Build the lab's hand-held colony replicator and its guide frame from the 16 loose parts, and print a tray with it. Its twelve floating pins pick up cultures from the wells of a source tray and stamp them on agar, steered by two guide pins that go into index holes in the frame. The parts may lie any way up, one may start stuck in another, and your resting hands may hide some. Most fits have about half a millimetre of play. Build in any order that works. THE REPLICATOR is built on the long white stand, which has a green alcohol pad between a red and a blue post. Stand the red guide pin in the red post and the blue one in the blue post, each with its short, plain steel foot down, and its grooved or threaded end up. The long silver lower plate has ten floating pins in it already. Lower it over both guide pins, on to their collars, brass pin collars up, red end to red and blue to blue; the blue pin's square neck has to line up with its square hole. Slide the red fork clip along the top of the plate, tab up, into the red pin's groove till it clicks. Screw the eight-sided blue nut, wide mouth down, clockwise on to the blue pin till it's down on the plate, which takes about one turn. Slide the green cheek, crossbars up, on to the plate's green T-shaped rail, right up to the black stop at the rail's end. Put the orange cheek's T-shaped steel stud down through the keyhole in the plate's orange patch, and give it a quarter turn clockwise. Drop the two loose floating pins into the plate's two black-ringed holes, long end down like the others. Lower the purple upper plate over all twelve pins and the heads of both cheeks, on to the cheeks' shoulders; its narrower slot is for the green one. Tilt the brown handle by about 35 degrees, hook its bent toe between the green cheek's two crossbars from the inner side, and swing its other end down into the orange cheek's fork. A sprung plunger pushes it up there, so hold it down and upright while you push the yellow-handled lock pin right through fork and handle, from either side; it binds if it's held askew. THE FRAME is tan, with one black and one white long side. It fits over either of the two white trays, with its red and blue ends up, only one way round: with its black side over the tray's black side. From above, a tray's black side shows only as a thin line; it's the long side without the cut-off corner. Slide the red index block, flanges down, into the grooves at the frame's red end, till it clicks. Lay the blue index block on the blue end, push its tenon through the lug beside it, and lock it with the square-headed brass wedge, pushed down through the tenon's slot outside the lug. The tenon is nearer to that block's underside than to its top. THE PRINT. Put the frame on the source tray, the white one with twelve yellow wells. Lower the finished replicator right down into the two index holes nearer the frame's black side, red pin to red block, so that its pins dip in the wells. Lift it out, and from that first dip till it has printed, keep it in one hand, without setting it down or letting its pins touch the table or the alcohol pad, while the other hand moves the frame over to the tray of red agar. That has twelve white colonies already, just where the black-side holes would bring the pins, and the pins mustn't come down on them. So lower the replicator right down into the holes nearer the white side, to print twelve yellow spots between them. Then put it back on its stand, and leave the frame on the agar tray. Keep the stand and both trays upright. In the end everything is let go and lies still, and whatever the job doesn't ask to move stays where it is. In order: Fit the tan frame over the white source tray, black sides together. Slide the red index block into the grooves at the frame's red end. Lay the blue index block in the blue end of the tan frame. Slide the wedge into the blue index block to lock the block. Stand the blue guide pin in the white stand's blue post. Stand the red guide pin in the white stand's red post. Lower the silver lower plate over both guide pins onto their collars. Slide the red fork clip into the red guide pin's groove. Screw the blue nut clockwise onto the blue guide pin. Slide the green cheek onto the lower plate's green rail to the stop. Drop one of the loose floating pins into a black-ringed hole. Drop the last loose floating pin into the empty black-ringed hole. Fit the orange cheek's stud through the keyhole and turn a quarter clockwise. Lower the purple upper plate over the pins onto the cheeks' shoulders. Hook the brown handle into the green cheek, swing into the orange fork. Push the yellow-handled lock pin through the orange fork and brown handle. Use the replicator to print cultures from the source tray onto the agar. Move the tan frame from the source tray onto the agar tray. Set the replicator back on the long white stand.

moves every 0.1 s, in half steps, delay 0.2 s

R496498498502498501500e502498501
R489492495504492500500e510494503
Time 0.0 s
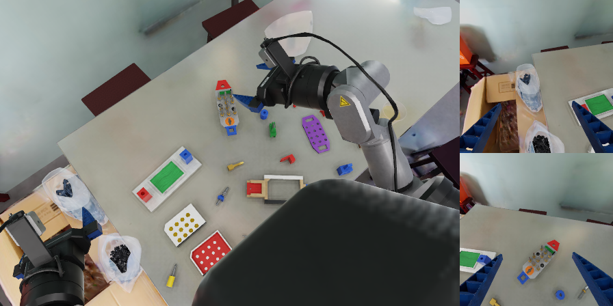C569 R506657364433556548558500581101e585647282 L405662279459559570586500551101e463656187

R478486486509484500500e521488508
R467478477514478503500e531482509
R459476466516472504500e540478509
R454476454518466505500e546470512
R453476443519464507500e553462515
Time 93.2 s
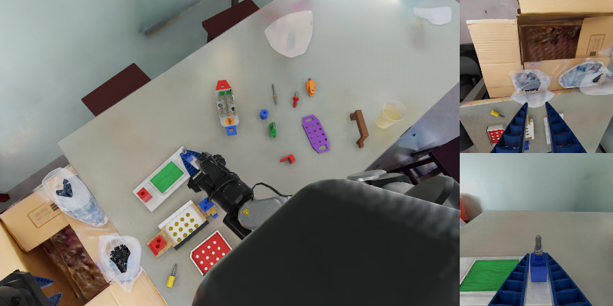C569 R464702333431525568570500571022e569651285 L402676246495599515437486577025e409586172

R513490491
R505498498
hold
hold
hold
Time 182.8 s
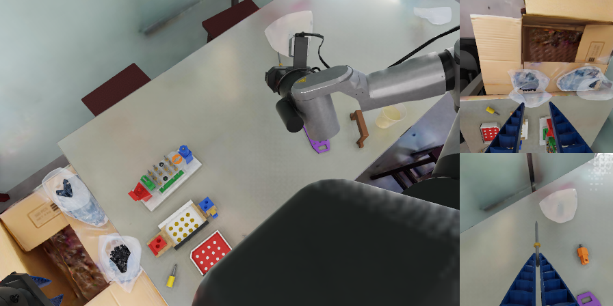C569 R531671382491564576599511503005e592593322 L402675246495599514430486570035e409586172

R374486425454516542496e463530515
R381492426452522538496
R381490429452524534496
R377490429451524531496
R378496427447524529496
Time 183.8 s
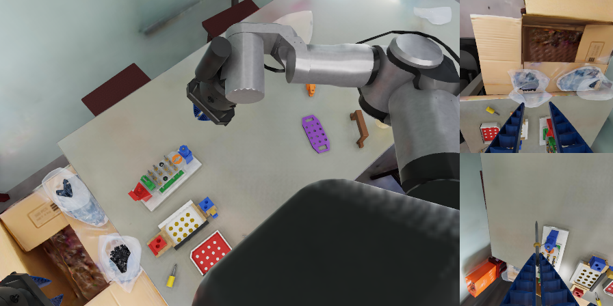C569 R470668341462592508566534433004e562606327 L402675246495599514430486570035e409586172

R400506436450522506497
R421524449459520502497
R438542459466516501497
R466554478480510499497
R487558491489504499497
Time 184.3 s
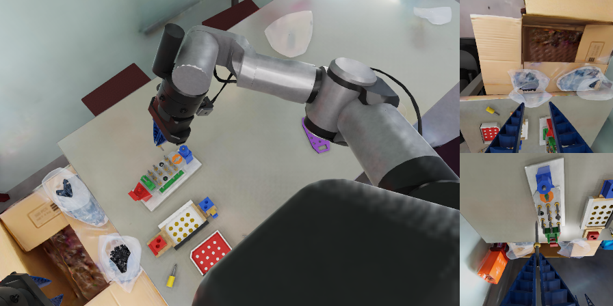C569 R449671327456588480552507415004e543613323 L402675246495599514430486570035e409586172

R499552497494502499497
R504544497495504497497
R501524498
R501512498
R501506498
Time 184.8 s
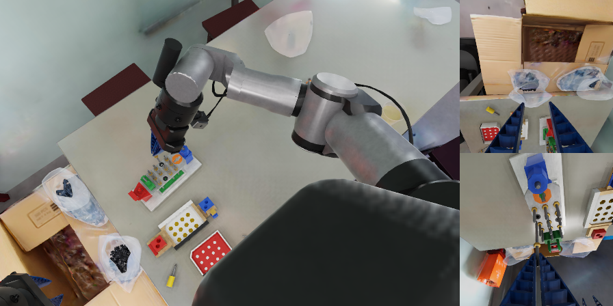C569 R446682325456586475549500413005e538618320 L402675246495599514430486570035e409586172

R501506498
R501506498
R501506498
R501506498
R501506498
R501504498
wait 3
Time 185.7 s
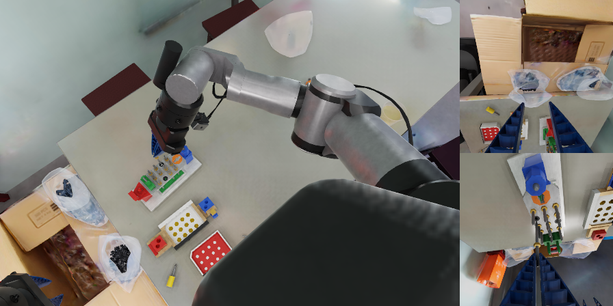C569 R446682325456586475549499413005e537618319 L402675246495599514430486570035e409586172

R500506500
R500510500
R502510501
R502508501
R500508500
R500508500
R502508501
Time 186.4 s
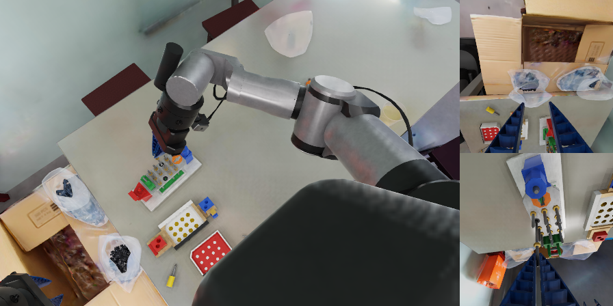C569 R446684325456586475549499413005e537619319 L402675246495599514430486570035e409586172

R502508501
R500508500
R500508500
R500510500
R502514501
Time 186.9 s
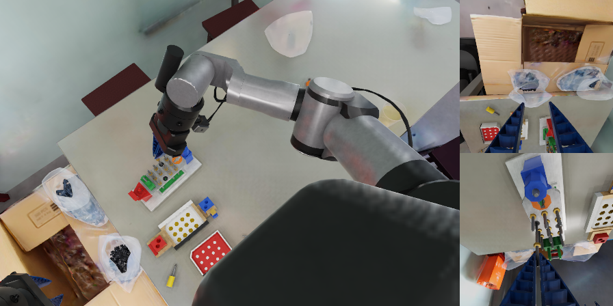C569 R446686325456586475549499413005e537619318 L402675246495599514430486570035e409586172

R500512500
R500512500
R500512500
R500510500
R500512500
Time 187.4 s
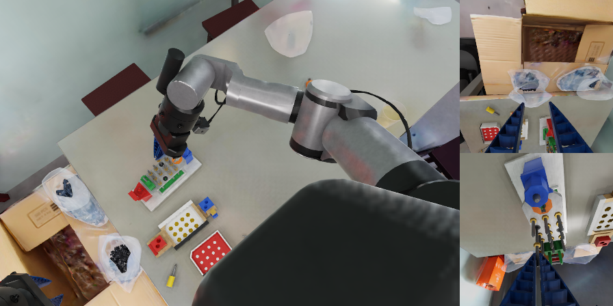C569 R446688325456586475549499413005e536620318 L402675246495599514430486570035e409586172

R500514500
R500512500
R500504500
hold
hold
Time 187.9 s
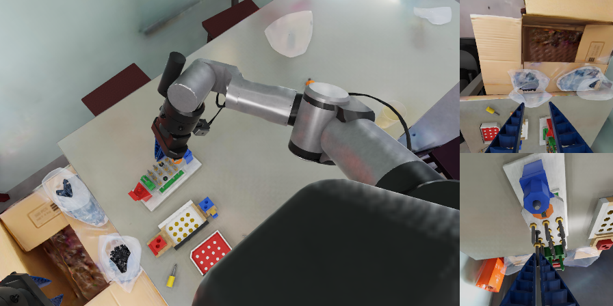C569 R446691325456586475549499413005e536621317 L402675246495599514430486570035e409586172

hold
R500500500501500503514
R500500500501500503507
R504496502
R506490505
R512476508
R517466511
